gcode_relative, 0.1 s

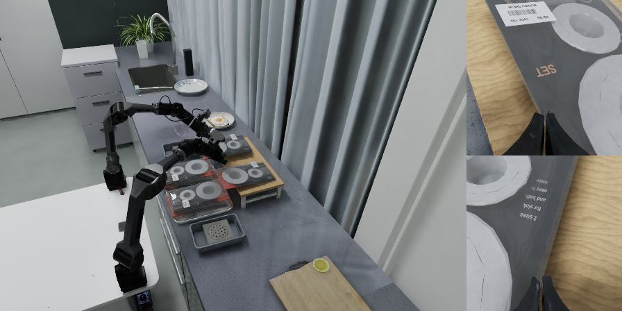R 479 21 139, 71 29 -64, 30 -95 -9, 0. L 484 169 148, 65 -45 -61, -41 -89 22, 0. Camera 84 -1063 977, 31 75 -59, 92 -38 0

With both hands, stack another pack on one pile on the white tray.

T1 G91 G1 X-13.9 Y-1.3 Z-2.5 A-0.6 B0.1 C-0.1 S0.0
T2 G91 G1 X-14.0 Y-0.2 Z-3.7 A-0.3 B0.3 C-0.3 S0.0
